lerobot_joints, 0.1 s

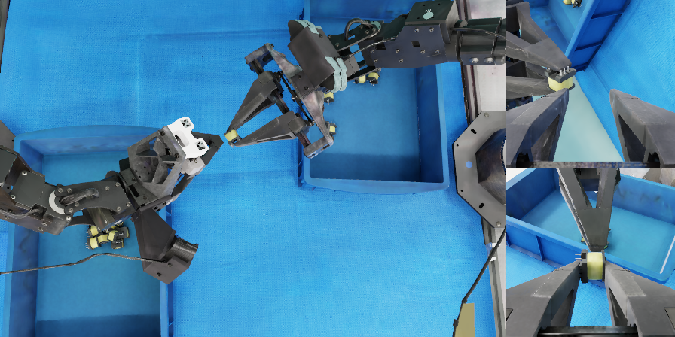R joints -20 5 33 102 50 -127, 6 4 218, -50 82 -27, 86 52 0, 15. L joints -21 -5 31 64 46 -5, -15 44 213, 45 -68 -58, -33 48 -81, 30. Camera -163 9 802, 21 -4 -98, 0 -100 4
{"right_j1.pos": -19.9, "right_j2.pos": 4.5, "right_j3.pos": 33.5, "right_j4.pos": 102.4, "right_j5.pos": 49.9, "right_j6.pos": -126.7, "right_grip.pos": 24, "left_j1.pos": -21.2, "left_j2.pos": -4.8, "left_j3.pos": 31.3, "left_j4.pos": 64.4, "left_j5.pos": 46.3, "left_j6.pos": -4.9, "left_grip.pos": 49}

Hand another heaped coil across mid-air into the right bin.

{"right_j1.pos": -22.2, "right_j2.pos": -2.5, "right_j3.pos": 35.9, "right_j4.pos": 92.3, "right_j5.pos": 45.7, "right_j6.pos": -115.0, "right_grip.pos": 0, "left_j1.pos": -23.4, "left_j2.pos": -6.5, "left_j3.pos": 30.3, "left_j4.pos": 55.1, "left_j5.pos": 50.1, "left_j6.pos": -1.9, "left_grip.pos": 49}
